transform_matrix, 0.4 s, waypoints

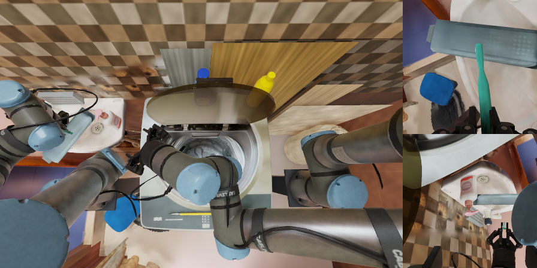R 170 211 252, 38 67 -64, -86 51 2, 88. L 254 597 90, -6 32 -95, 92 -35 -18, 16. Camera 72 9 761, 24 -1 -97, -2 -100 1
right matrix: -0.338 -0.861 0.379 0.170 -0.541 0.508 0.671 0.211 -0.770 0.022 -0.637 0.252; gripper: 0.088
left matrix: 0.385 0.921 -0.065 0.254 0.882 -0.346 0.320 0.597 0.273 -0.180 -0.945 0.090; gripper: 0.016

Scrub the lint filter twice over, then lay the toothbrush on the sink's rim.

right matrix: -0.337 -0.862 0.378 0.170 -0.542 0.506 0.671 0.211 -0.770 0.021 -0.638 0.252
left matrix: 0.347 0.936 -0.055 0.249 0.869 -0.298 0.395 0.617 0.354 -0.185 -0.917 0.099; gripper: 0.000
